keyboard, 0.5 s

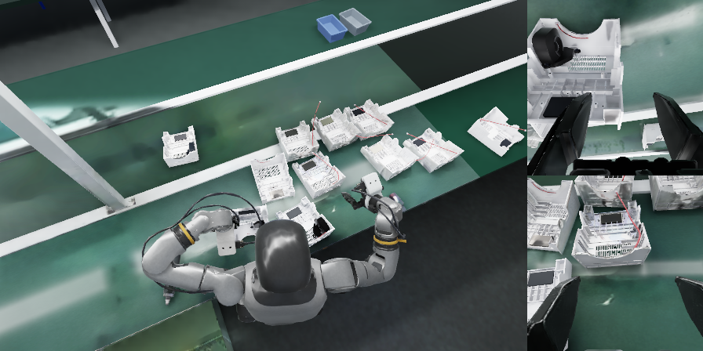R 303 889 435, -35 62 70, 91 5 41, 82. L -125 876 303, -4 97 24, -99 -1 -13, 54. Camera 1053, -1 87 48, 100 1 0

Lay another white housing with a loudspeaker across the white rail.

L> d1 f24 w12 x7
